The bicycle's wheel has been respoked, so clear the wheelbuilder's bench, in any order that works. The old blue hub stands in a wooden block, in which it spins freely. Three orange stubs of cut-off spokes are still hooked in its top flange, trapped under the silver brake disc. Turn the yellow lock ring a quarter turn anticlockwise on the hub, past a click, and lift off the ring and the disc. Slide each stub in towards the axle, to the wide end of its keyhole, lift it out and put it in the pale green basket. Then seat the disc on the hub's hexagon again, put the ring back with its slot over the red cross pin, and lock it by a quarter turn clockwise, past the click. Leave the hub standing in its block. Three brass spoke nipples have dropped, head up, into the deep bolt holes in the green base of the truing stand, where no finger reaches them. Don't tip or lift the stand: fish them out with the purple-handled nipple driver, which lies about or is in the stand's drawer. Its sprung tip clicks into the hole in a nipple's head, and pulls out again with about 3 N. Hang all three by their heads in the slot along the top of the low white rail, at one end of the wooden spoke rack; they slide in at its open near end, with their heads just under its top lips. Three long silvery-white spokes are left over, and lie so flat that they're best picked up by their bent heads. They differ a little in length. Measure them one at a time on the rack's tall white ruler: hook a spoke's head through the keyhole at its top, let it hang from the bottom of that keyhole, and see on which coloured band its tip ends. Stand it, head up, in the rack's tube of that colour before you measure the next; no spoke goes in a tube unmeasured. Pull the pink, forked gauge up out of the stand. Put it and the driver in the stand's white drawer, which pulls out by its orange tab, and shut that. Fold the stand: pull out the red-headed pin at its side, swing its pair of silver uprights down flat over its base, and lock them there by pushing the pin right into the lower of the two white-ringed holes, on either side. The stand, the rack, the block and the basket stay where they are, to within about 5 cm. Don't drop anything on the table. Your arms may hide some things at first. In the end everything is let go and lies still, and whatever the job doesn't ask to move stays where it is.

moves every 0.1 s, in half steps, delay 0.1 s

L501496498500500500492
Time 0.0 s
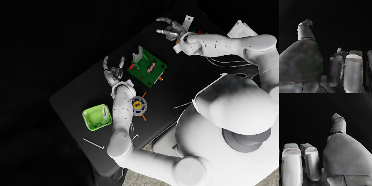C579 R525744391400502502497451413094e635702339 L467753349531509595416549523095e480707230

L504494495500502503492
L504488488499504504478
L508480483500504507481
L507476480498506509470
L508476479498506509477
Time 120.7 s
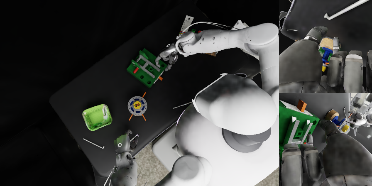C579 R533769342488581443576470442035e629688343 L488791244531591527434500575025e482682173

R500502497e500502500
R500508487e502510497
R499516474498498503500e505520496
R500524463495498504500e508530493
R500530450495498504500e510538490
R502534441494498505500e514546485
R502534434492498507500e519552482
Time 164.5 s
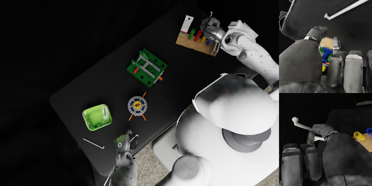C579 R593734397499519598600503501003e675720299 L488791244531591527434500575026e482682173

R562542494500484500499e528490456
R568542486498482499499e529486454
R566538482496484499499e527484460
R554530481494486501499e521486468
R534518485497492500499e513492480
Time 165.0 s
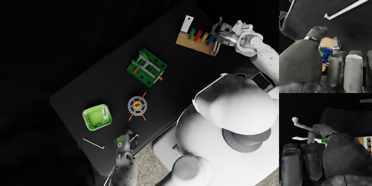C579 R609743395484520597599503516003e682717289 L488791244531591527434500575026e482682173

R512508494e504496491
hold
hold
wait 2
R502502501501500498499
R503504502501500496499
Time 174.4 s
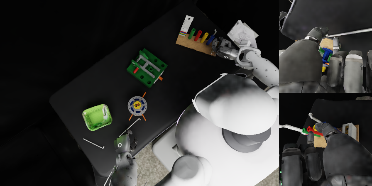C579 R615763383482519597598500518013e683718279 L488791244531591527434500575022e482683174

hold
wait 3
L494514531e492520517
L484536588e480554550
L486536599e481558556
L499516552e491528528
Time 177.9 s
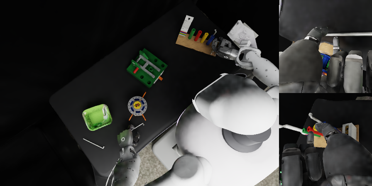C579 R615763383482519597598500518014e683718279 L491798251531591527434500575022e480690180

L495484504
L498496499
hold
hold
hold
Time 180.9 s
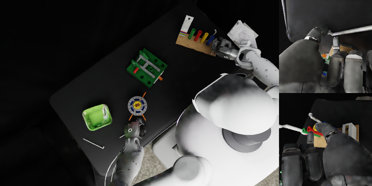C579 R615763383482519597598500518014e683718279 L502800260534592521448500585022e478695186

L501504498
L500504500
L502504501
L502504501
L500500500
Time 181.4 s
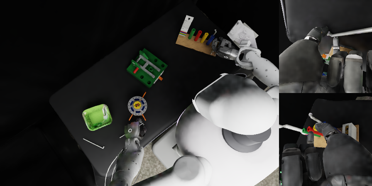C579 R615763383482519597598500518014e683718279 L502801260534591522448499585022e478695187

hold
L500500500
L500498497
hold
hold
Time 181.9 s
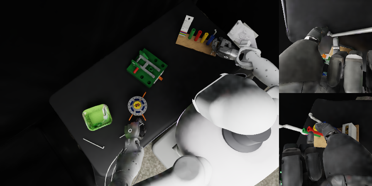C579 R615763383482519597598500518014e683718279 L502801259534592521447500585022e478695187

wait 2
L500500503500500500489
L500500503500500500489
L502502501500500500487
L500502500500500500490
L500502500500500500492
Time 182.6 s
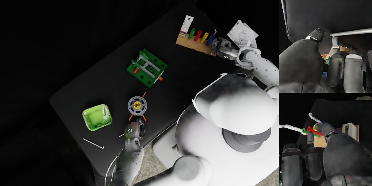C579 R615763383482519597598500518014e683718279 L503801260534591522448500585010e478695186

L500502500500500500492
L500488500500500500492
L498476499
L488462486
L482452471
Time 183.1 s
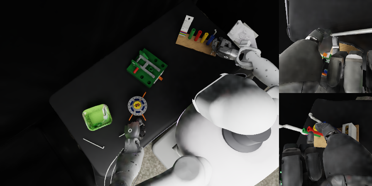C579 R615763383482519597598500518014e683718279 L502797259535591522448500585010e479692184

L478456469
L480462470
L489478484
L495496496
hold
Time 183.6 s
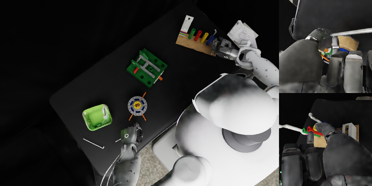C579 R615763383482519597598500518014e683718279 L499788253534591521448500585010e481684176

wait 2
L502502501
L502506501
L500516500
L500522500
L502522501
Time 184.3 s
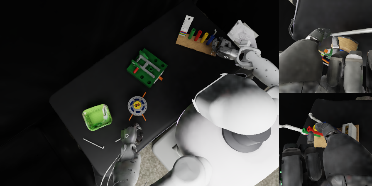C579 R615763383482519597598500518014e683718279 L498791253534591522448499585010e480686178

L500520500
L500516500
L502514501
L502514501
L502514501
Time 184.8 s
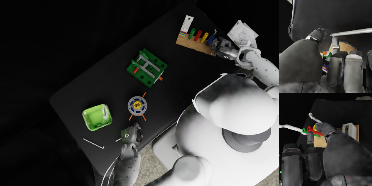C579 R615763383482519597598500518014e683718279 L498796253534591522448499585010e479689181

L500510500
L500510500
L502512501
L503510500
L501510498
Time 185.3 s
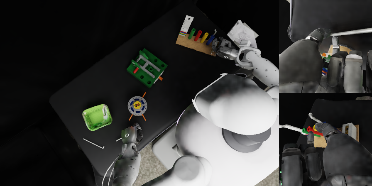C579 R615763383482519597598500518014e683718279 L498798253534591522448499585009e479691182

L500508500
L502506501
L500506500
L500506500
L502504501500500500515
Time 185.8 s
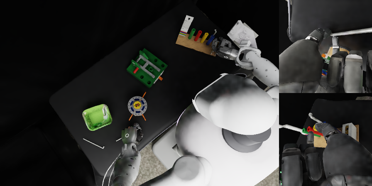C579 R615763383482519597598500518014e683718279 L498800253534591522448499585009e479692183

L502502501500500500515
L500500500500500500510
hold
hold
hold
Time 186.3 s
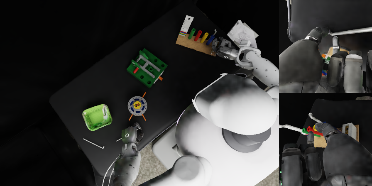C579 R615763383482519597598500518014e683718279 L498800253534591522448499585019e479692183

hold
L500496500
L500490500
L500486500
L498484499
L498492499
hold
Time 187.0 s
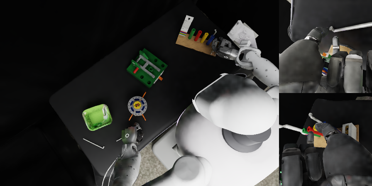C579 R615763383482519597598500518014e683718279 L499798253534591522448500585019e479690182

hold
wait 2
L502502501500504500500
L502504501500508500500
L504504501500510500500
L503502500500508500500
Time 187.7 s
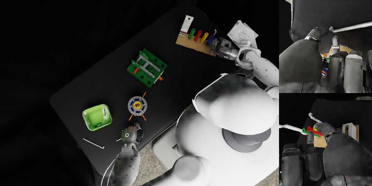C579 R615763383482519597598500518014e683718279 L499798253535591520451500587019e479691182

L500502500
L500506500
L502506501
L502506501
L500508500
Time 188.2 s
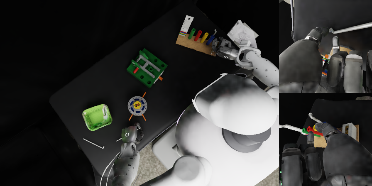C579 R615763383482519597598500518014e683718279 L499799253535592520453499588019e479692183

L500504500
L503502500
L501504498
L500504500
L500504500
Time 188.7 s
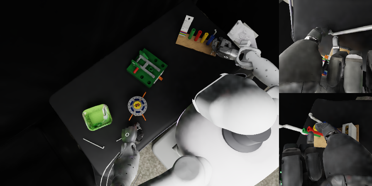C579 R615763383482519597598500518014e683718279 L499800253535592520453499588019e479692184

L500504500
L503504500
L503504500
L500504500
L500504500
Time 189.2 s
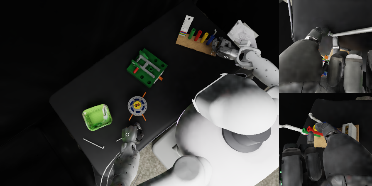C579 R615763383482519597598500518014e683718279 L499801253535591520453499588019e479693184

L500500500
hold
L500500500
hold
L501500498500500500490
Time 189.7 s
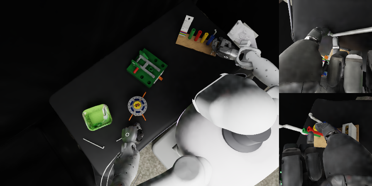C579 R615763383482519597598500518014e683718279 L499801253535591520453499588019e479693184

L501502498500500500490
L500502497500500500485
L500504497500500500490
L501504498500500500491
L501502498498500499491
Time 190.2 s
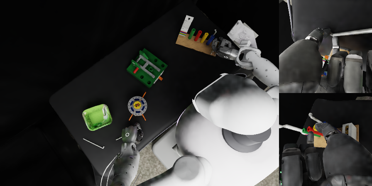C579 R615763383482519597598500518014e683718279 L499801253535591520453498588011e479693184

L500494497498500499491
L500486497
L500466500
L500450500
L496450499
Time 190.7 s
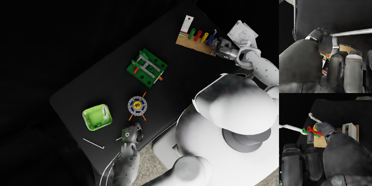C579 R615763383482519597598500518014e683718279 L500794253536591519453500588011e479689181

L496454499
L498474499
L498494499
hold
hold
